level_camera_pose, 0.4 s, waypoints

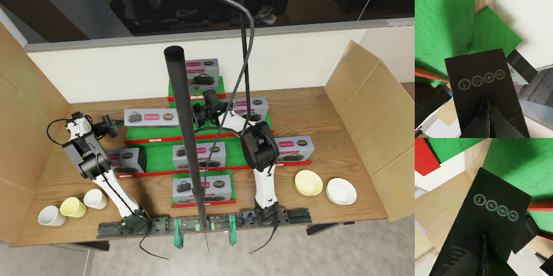R -136 779 619, -89 41 20, 24 79 -57, 0. L -401 780 606, 76 30 58, -24 -70 67, 0. Camera 972, -2 84 54, 100 3 0
R466695405411541520524579443000 L400695402576530558476430567000

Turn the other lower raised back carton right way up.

R462690400408537514525581446000 L406689402580524555476428566000
